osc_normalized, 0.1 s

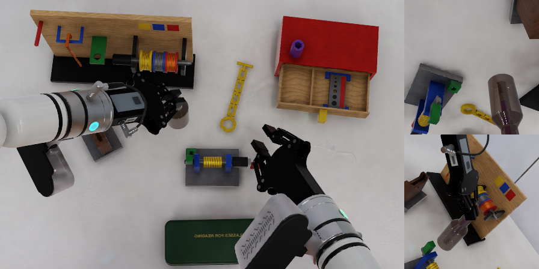R 364 -48 143, 75 37 -56, 66 -48 58, 21. L 429 84 101, 37 -64 -67, 86 51 -1, 7. Camera 157 26 916, 26 2 -96, 7 -100 0

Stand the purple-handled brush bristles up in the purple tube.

[-0.013, 0.016, 0.007, 0.019, -0.013, -0.001, 0.40, 0.000, 0.000, 0.000, 0.000, 0.000, 0.000, 1.00]
